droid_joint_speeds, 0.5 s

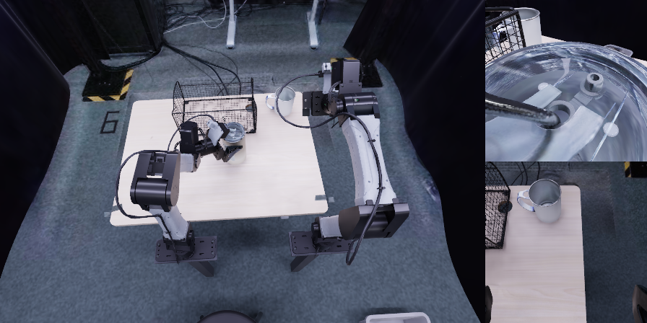R joints 0 76 89 -59 0 0, 347 -227 327, 70 0 -72, 1 -100 0, 97. L joints -7 97 38 30 52 22, 368 52 123, 44 -84 -30, -88 -47 2, 87. Camera -196 25 949, 49 0 -87, -5 -100 -2

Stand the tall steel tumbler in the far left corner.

[0.00, 0.00, 0.00, 0.00, 0.00, 0.00, 0.00, 0.03, -0.07, -0.01, -0.06, 0.02, 0.03, 0.00]
